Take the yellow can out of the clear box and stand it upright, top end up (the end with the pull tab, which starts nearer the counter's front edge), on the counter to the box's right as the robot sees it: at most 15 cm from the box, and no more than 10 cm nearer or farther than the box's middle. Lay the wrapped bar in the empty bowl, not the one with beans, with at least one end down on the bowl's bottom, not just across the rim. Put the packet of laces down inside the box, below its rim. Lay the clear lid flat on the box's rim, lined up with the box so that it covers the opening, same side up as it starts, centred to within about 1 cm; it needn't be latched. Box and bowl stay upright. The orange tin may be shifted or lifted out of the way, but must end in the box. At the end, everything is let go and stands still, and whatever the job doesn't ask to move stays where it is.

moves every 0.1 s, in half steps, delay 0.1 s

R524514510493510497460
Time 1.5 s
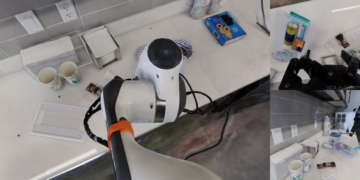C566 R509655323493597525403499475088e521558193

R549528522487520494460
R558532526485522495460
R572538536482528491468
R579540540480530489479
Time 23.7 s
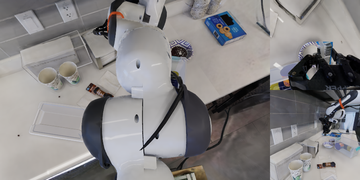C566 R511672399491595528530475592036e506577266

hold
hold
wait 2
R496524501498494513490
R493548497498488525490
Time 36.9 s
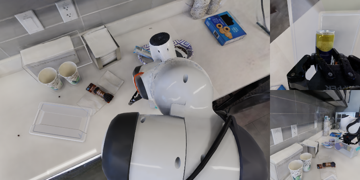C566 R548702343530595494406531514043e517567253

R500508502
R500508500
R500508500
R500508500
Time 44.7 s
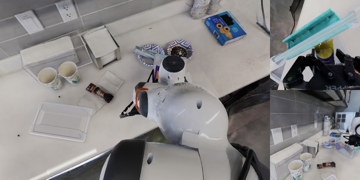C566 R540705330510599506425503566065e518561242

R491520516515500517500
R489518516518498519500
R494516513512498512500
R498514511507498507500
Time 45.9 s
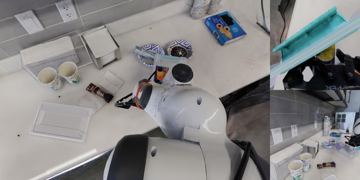C566 R539708332499599515426489567065e519562243

R501498506
R501498506
hold
hold
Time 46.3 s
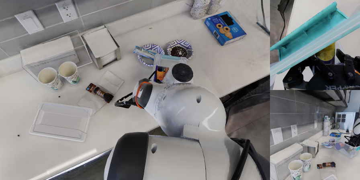C566 R539708332499599516426489566065e519563244

hold
hold
hold
R500500498500500500460
R500500498500500500460
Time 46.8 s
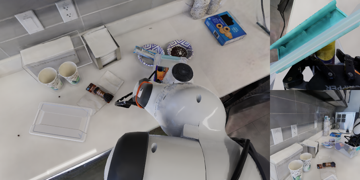C566 R539708333499599516426489566065e519563244

R500500498500500500460
R500500498500500500460
R500500498500500500460
R500500498500500500460
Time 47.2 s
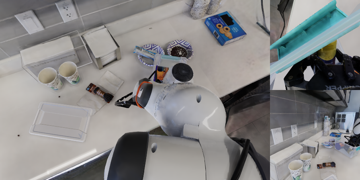C566 R539708333499599516426489566059e519563244

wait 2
R499484496
R497468494
R497440492
R497412492
R497370494
R497338494
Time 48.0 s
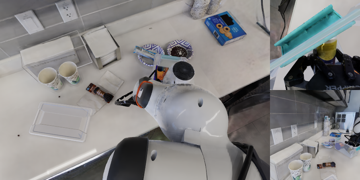C566 R538704332499599515426489566059e519561240

R497318494
R498358490
R500360488
R522380496501514506490
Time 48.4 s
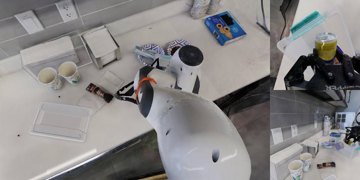C566 R538684333498599516425488565059e517557226

R542384508503522516490
R567412524505532526490
R581442534506536533490
R588470539507536535490
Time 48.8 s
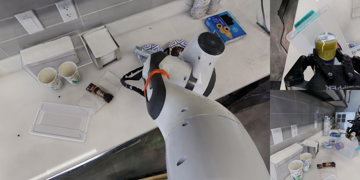C566 R543670334491598518434480573059e517556220

R592490544505536538490
R591498550505534538490
R591500554505534538490
R592498556505534538490
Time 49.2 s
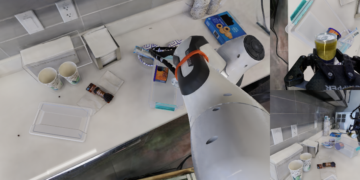C566 R555669339476594525455466582059e521557226

R592496556505536538490
R589496555505536540490
R585496552505536540490
R573496543505534540490
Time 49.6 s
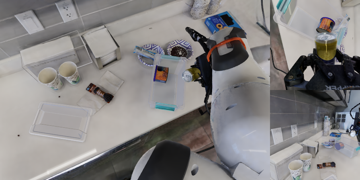C566 R568670345463586535480456587059e527561236

R563498535505534540490
R550498527505534540490
R540500519506534542490
R530500511506536542490
